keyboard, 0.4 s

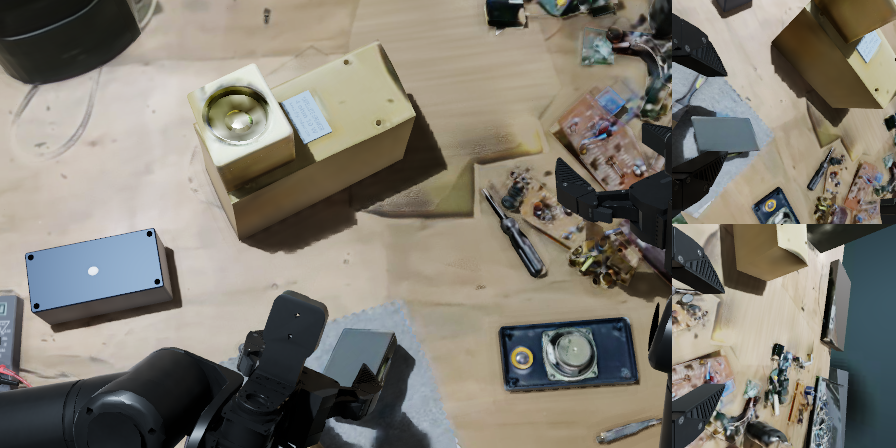R 308 900 365, -31 61 73, 92 1 39, 108. L -17 911 114, 19 90 40, 92 -2 -39, 93. Camera 1054, 0 96 28, 100 0 0

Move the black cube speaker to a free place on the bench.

L> d20 f5 s14 k2 e1 j1 x1
